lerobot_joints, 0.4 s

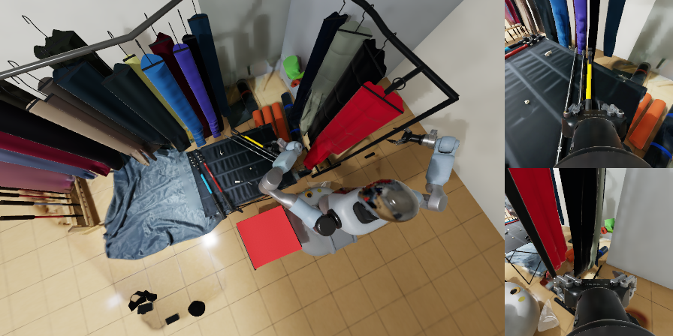R joints -112 40 107 92 30 -25 -80, 294 -580 212, 71 39 -59, 48 -88 0, 104. L joints 143 62 -91 -90 -147 -21 -72, 625 206 48, 54 37 -76, 57 -82 0, 34. Camera 219 509 1412, 21 -9 -97, -42 -91 0
{"right_j1.pos": -111.6, "right_j2.pos": 40.3, "right_j3.pos": 107.2, "right_j4.pos": 92.2, "right_j5.pos": 30.2, "right_j6.pos": -25.4, "right_j7.pos": -80.2, "right_grip.pos": 100, "left_j1.pos": 142.7, "left_j2.pos": 62.1, "left_j3.pos": -90.9, "left_j4.pos": -90.1, "left_j5.pos": -147.4, "left_j6.pos": -21.5, "left_j7.pos": -71.9, "left_grip.pos": 33}

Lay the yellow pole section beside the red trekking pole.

{"right_j1.pos": -111.6, "right_j2.pos": 40.3, "right_j3.pos": 107.2, "right_j4.pos": 92.2, "right_j5.pos": 30.2, "right_j6.pos": -25.4, "right_j7.pos": -80.2, "right_grip.pos": 100, "left_j1.pos": 143.7, "left_j2.pos": 61.8, "left_j3.pos": -90.3, "left_j4.pos": -89.3, "left_j5.pos": -146.8, "left_j6.pos": -21.1, "left_j7.pos": -70.3, "left_grip.pos": 34}
